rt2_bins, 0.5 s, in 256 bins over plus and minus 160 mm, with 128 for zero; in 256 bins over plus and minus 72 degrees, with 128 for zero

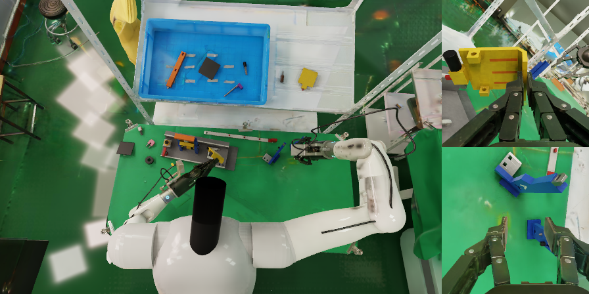R 382 -397 182, 24 26 -93, 97 0 25, 43. L 349 -29 162, 59 -80 7, -60 -37 71, 5. Camera 40 -42 1347, 30 -1 -95, -1 -100 1

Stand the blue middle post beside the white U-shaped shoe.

0 152 121 132 98 125 188 138 144 146 126 98 167 144 255
